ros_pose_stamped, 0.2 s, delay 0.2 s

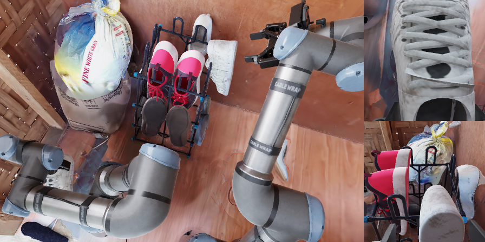R 566 -120 655, 1 82 -57, 100 -1 0, 88. L 128 443 134, 6 -18 -98, -27 94 -19, 83. Camera 3 -14 1227, 42 2 -91, 28 -95 11
right_pose: {position: {x: 0.5662, y: -0.1198, z: 0.6552}, orientation: {x: -0.628, y: -0.624, z: -0.330, w: 0.327}}
right_gripper: {position: 0.0876}
left_pose: {position: {x: 0.1282, y: 0.4430, z: 0.1339}, orientation: {x: -0.139, y: 0.986, z: -0.093, w: 0.017}}
left_gripper: {position: 0.0834}

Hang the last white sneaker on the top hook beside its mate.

right_pose: {position: {x: 0.5663, y: -0.1200, z: 0.6552}, orientation: {x: -0.628, y: -0.624, z: -0.330, w: 0.328}}
left_pose: {position: {x: 0.1523, y: 0.3991, z: 0.1854}, orientation: {x: -0.030, y: 0.990, z: -0.131, w: 0.035}}
left_gripper: {position: 0.0442}
